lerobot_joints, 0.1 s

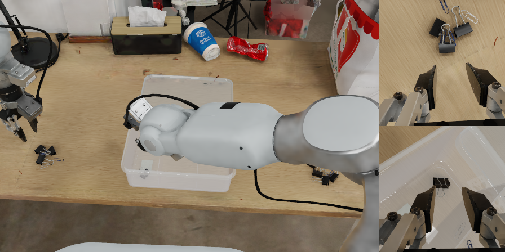R joints 42 86 -96 74 116 -30 24, 669 98 60, 58 18 -79, 67 -65 34, 34. L joints -37 -65 109 -24 -40 -35 80, 659 412 64, 0 0 -100, -90 44 0, 34. Camera 8 -15 865, 66 1 -75, 4 -100 1
{"right_j1.pos": 41.9, "right_j2.pos": 86.0, "right_j3.pos": -95.6, "right_j4.pos": 74.2, "right_j5.pos": 115.9, "right_j6.pos": -30.2, "right_j7.pos": 24.4, "right_grip.pos": 34, "left_j1.pos": -36.7, "left_j2.pos": -64.7, "left_j3.pos": 108.9, "left_j4.pos": -23.6, "left_j5.pos": -40.3, "left_j6.pos": -34.6, "left_j7.pos": 79.5, "left_grip.pos": 34}

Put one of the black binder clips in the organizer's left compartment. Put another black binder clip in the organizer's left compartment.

{"right_j1.pos": 45.9, "right_j2.pos": 83.6, "right_j3.pos": -94.6, "right_j4.pos": 79.3, "right_j5.pos": 115.5, "right_j6.pos": -32.6, "right_j7.pos": 23.0, "right_grip.pos": 35, "left_j1.pos": -36.7, "left_j2.pos": -64.8, "left_j3.pos": 108.7, "left_j4.pos": -23.5, "left_j5.pos": -40.3, "left_j6.pos": -34.6, "left_j7.pos": 79.4, "left_grip.pos": 34}
